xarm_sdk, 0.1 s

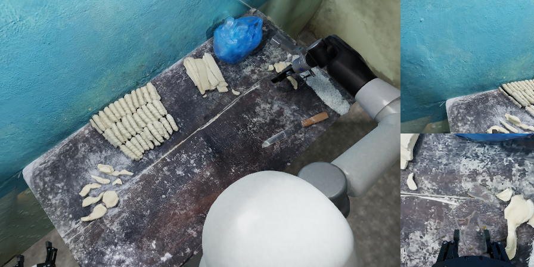R 383 -602 93, 40 3 -92, 6 -100 -1, 39. L 395 432 249, 93 -25 -28, -26 -97 0, 69. Camera 133 59 1021, 27 -24 -93, -66 -75 0
right.set_servo_cartesian([382.6, -602.0, 92.7, -179.7, -23.4, 3.4])
right.set_gripper_position(477)
left.set_servo_cartesian([395.4, 432.1, 248.9, -179.9, -73.6, -15.0])
left.set_gripper_position(850)

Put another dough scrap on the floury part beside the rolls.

right.set_servo_cartesian([369.7, -664.1, 89.9, -180.0, -22.3, 0.0])
right.set_gripper_position(483)
